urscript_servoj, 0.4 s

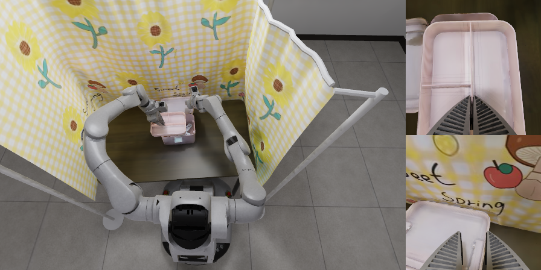R joints -12 -1 -37 -57 56 -64 -25, 760 57 169, 58 28 -76, 36 -93 -6, 40. L joints -44 43 134 -81 -51 22 -57, 576 215 176, 3 -26 -97, -100 -10 0, 2. Camera -155 -40 1425, 47 0 -88, 2 -100 1
servoj([-0.2047, -0.0206, -0.6438, -0.9958, 0.9768, -1.1131, -0.4338]) # right
rq_move(171) # right
servoj([-0.7658, 0.7428, 2.3409, -1.4057, -0.8969, 0.3780, -1.0010]) # left
rq_move(251) # left

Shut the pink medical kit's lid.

servoj([-0.3167, 0.0200, -0.5666, -1.0551, 1.0127, -0.9509, -0.6649]) # right
rq_move(170) # right
servoj([-0.7066, 0.6161, 2.2831, -1.3271, -0.9495, 0.4328, -0.9858]) # left
rq_move(255) # left
